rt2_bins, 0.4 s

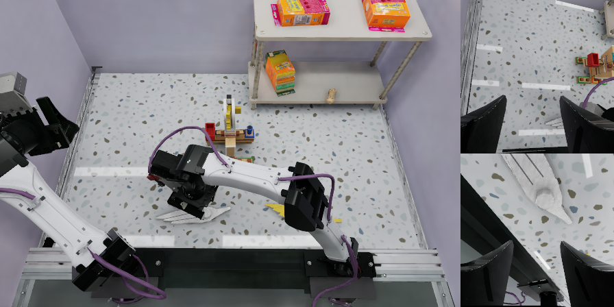R 137 82 108, 2 9 -100, 91 -42 -2, 55. L 212 381 389, 86 -10 -50, 3 -97 24, 64. Camera -170 15 961, 49 0 -87, 0 -100 1

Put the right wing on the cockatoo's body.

0 136 138 115 128 128 115 93 128 128 128 128 128 128 65
